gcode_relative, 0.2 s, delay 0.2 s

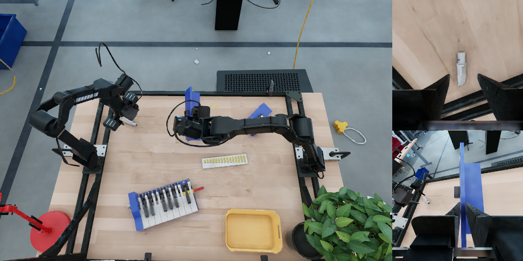R 149 35 153, 67 35 -65, 13 -92 -37, 8. L 213 346 45, -1 -3 -100, -89 45 0, 55. Camera -293 -2 1013, 42 2 -91, 1 -100 -2

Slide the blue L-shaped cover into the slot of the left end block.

T1 G91 G1 X-18.3 Y-1.9 Z9.8 A8.9 B1.7 C-4.7 S0.0
T2 G91 G1 X0.0 Y0.0 Z0.0 A0.0 B0.0 C0.0 S54.9
